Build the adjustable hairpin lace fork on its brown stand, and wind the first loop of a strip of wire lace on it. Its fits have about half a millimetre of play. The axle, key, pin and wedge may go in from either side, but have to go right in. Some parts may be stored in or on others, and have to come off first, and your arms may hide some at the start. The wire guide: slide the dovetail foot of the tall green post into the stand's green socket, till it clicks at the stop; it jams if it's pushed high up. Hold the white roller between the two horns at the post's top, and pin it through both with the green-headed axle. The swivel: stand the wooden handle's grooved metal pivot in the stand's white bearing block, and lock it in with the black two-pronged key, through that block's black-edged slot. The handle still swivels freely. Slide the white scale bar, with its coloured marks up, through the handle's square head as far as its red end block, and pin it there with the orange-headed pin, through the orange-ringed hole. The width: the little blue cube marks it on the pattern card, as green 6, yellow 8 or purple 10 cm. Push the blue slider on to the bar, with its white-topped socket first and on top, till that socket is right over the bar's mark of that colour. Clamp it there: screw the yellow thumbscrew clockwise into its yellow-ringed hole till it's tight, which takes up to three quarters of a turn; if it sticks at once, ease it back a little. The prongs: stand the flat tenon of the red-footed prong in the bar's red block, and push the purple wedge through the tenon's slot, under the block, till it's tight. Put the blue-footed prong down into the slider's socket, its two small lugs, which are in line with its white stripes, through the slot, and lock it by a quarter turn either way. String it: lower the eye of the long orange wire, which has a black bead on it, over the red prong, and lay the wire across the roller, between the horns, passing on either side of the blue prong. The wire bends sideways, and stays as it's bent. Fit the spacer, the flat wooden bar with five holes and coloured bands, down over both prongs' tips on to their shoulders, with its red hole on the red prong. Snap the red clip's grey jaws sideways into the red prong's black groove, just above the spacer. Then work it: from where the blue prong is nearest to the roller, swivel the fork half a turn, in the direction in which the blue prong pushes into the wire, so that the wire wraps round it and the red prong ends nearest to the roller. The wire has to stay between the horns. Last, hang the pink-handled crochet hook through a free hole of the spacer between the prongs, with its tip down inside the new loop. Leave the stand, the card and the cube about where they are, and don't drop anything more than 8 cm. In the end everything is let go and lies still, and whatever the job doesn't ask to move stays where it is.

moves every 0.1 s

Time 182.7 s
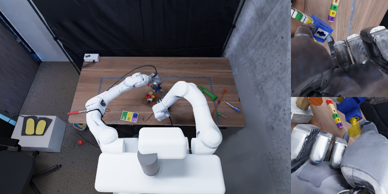C561 R531804429471495596492401492030e554699371 L517795437481596520567498574025e420727358

R501499502 L501501499
R500499502 L501501499
R500499502 L501501499
R498499504 L501501499
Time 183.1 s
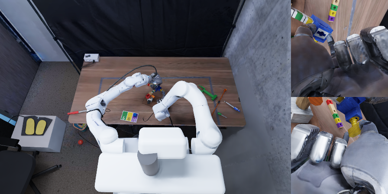C561 R530804429471495596493401492030e554699372 L517795437481596520567498574025e420727358

R496499506 L501501498
R496499505 L502501498
R498499503 L503501497
R498499502 L503501496
